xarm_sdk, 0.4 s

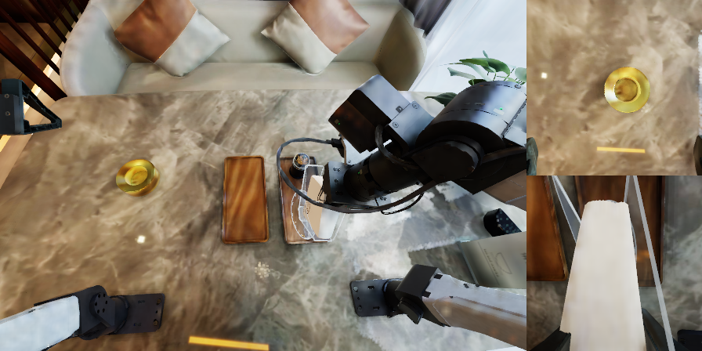R 182 -142 168, 9 20 -98, -8 -98 -20, 34. L 279 352 291, 44 -2 -90, 0 -100 2, 98. Camera 53 5 544, 44 -5 -90, -5 -100 3
right.set_servo_cartesian([181.8, -141.6, 168.4, -168.3, -4.2, -5.3])
right.set_gripper_position(294)
left.set_servo_cartesian([278.6, 351.5, 290.9, 178.6, -25.9, 0.8])
left.set_gripper_position(850)

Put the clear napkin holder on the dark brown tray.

right.set_servo_cartesian([199.2, -136.0, 144.3, -169.5, -7.1, -6.5])
right.set_gripper_position(0)
